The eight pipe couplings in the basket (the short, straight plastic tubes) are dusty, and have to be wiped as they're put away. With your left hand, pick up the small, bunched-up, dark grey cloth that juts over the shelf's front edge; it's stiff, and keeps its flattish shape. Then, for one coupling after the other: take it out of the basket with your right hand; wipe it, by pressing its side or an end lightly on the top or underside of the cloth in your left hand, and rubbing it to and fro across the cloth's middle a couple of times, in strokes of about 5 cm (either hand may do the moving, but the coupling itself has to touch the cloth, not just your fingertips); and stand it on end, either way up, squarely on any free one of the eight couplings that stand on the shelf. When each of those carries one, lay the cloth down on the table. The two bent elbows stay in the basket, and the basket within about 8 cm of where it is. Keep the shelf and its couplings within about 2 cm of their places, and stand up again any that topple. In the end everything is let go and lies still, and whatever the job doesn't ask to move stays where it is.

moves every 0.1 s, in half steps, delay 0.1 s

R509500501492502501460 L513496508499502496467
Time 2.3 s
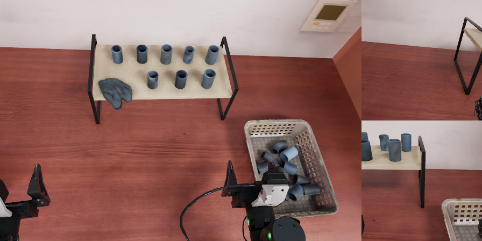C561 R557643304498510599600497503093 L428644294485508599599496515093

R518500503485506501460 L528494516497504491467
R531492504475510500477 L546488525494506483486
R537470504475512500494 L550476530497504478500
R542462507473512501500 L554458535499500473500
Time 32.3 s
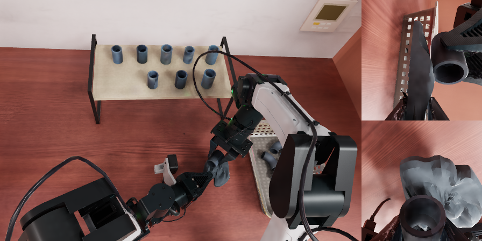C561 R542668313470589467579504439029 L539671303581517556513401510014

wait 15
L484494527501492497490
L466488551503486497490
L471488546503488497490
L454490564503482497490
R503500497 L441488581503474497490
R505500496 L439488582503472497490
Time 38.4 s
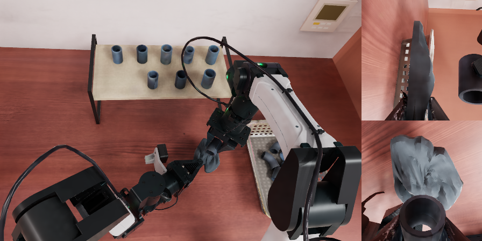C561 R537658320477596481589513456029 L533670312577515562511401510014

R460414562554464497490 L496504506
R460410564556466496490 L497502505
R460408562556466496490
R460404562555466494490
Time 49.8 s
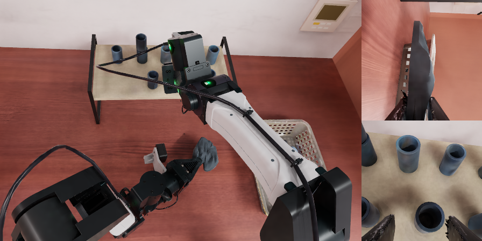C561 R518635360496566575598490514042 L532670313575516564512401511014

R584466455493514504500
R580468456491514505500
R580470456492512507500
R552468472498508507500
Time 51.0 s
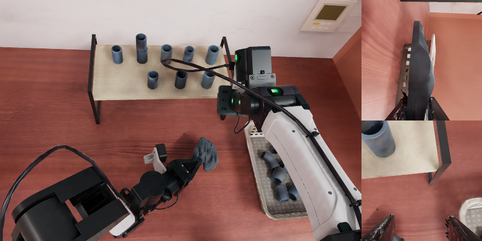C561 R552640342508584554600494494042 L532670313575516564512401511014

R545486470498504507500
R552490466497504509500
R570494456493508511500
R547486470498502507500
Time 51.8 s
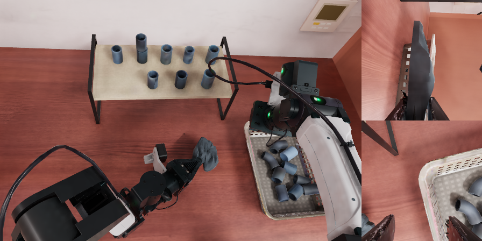C561 R570646332506591541598501483042 L532670313575516564512401511014

R539488472501500510500
R546494468500502513500
R565498460496506514500
R542494473499502509500
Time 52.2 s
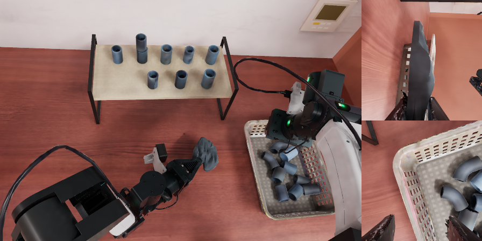C561 R580648326503593536597506476042 L532670313575516564512401511014

R539498477499502511500
R546504474498502513500
R565512466497508516500
R544502481499502511500
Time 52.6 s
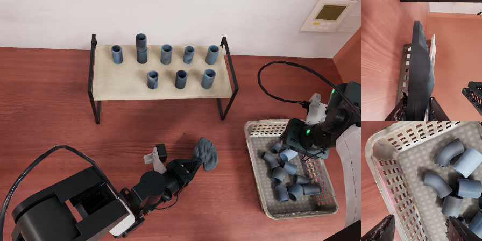C561 R591652319499595530594511468042 L532670313575516564512401511014

R543500484502502512500
R546496485502502512500
R556494485504504511500
R550488492507502508500
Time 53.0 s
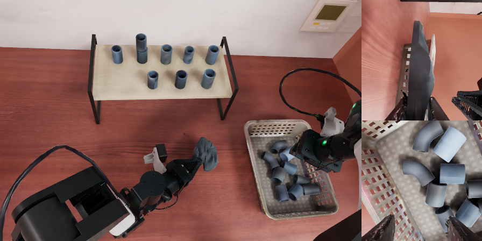C561 R598656313493597524591517461042 L532670313575516564512401511014

R534482501510498505500
R515488508506496504500
R504494511503494503500
R502498512501496502500
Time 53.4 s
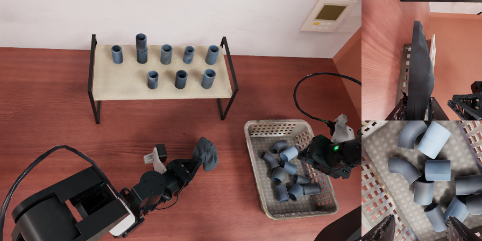C561 R602658311489597523589519460042 L532670313575516564512401511014

R502498512501496502500
R501496510501496502500
R502496512500496500500
R503494514500496500500
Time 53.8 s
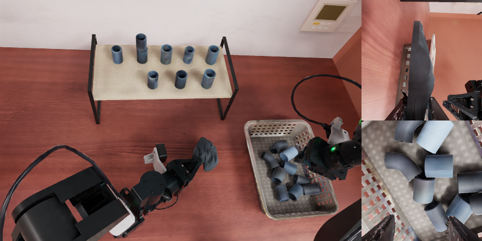C561 R601661311486597518589521459042 L532670313575516564512401511014

R504492513
R504488513
R506484513505498496500
R504482513505498496500
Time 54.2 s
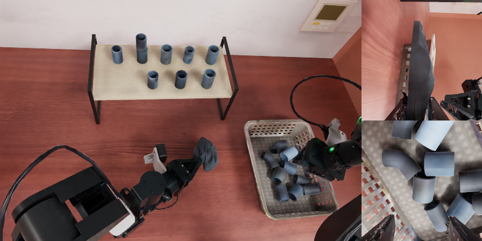C561 R601663311484597517588521459042 L532670313575516564512401511014

R504482513505498496500
R504482513505496496500
R504482513505496496500
R504484513505498496500
R503490508
R499494504
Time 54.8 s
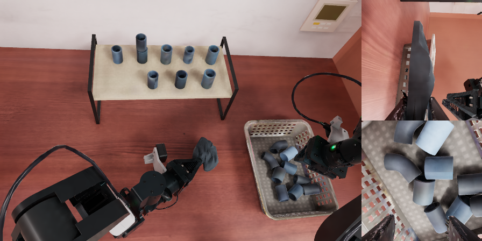C561 R602661312485597518589521459042 L532670313575516564512401511014

R501496502
R501496502
R501496502
hold
R496516499493498504500
R490536495484498508500
R485566492472498516500
R483584487462500519500
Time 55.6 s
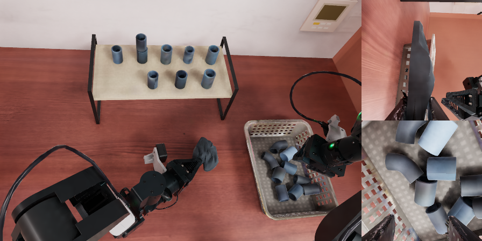C561 R600665312481598512589522460042 L532670313575516564512401511014

R490564489471502514500
R490556489474502511500
R493548492477504508500
R491552492477504508500
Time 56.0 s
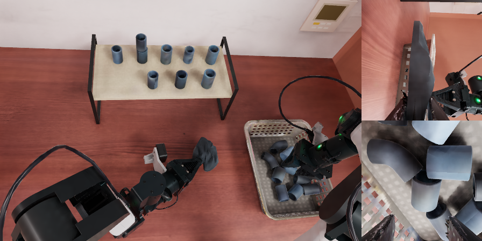C561 R598674311474597498588523458042 L532670313575516564512401511014

R492542488481504506500
R494534489483504506500
R497528491486504503500
R495530491486504503500
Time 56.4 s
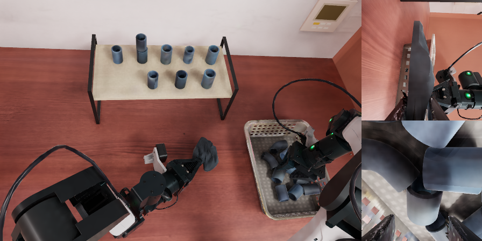C561 R597680310471595490587522456042 L532670313575516564512401511014

R494528489487504504500
R495528491487504504500
R495526491487504504500
R495526491489504504500
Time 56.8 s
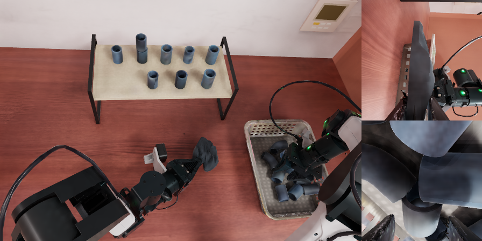C561 R596683310469594486587522456042 L532670313575516564512401511014

R495524491488504502500
R497518491490504501500
R497514492492504501500
R497510492494504500500
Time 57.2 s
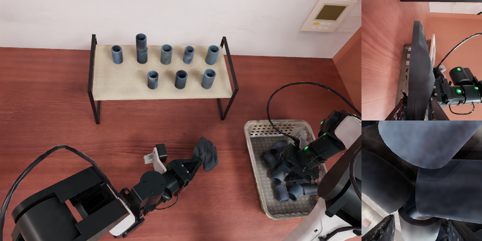C561 R596685310468593483587522455042 L532670313575516564512401511014

R499508492494504500500
R497508492494502502500
R497510492494502502500
R498508494
R498506494
R501502496
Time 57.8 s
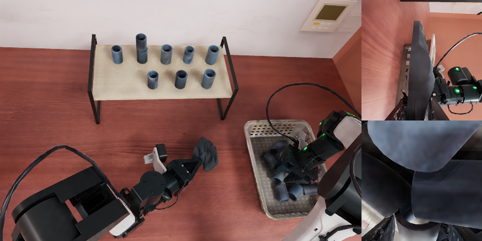C561 R596686309467593482586521454042 L532670313575516564512401511014

hold
hold
R499502498500500500460
R499502498500500500460
